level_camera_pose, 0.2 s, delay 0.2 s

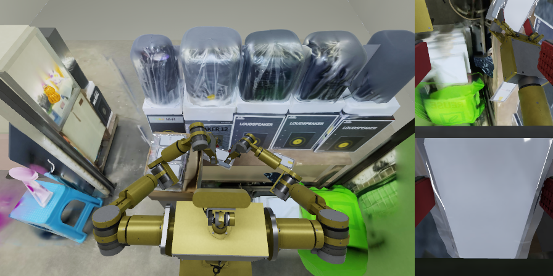R 115 1354 691, -30 94 15, -41 1 -91, 78. L 35 1073 565, 27 95 14, 6 -16 99, 80. Camera 1432, -2 85 53, 100 2 0
R529838423470594515459501409078 L509768391527595514506484599080

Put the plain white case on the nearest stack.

R526830421468594513460500408064 L509768391527595514506484599083
